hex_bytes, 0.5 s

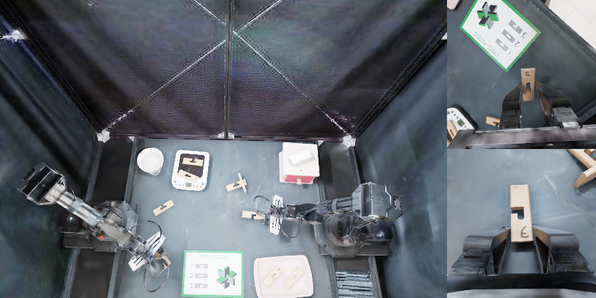R 163 1241 273, -59 80 12, 21 2 98, 27. L -229 1180 103, 37 90 -22, -70 12 -71, 28. Camera 1257, 0 90 43, 100 -1 0

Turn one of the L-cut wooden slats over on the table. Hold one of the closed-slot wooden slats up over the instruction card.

8017F98007F480D80661D800800800800800800FFF
